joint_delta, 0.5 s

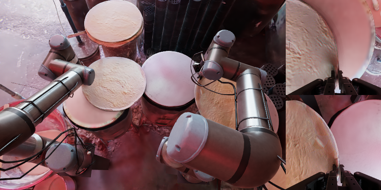R joints 70 -92 117 -115 -90 10, 459 -330 918, 0 0 -100, 49 87 0, 9. L joints 77 -90 124 -125 -90 -23, 444 341 860, 0 0 -100, -18 98 0, 10. Camera -31 -34 1775, 39 1 -92, 6 -100 1

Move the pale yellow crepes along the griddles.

R500500500500500500491 L628472574453500628490
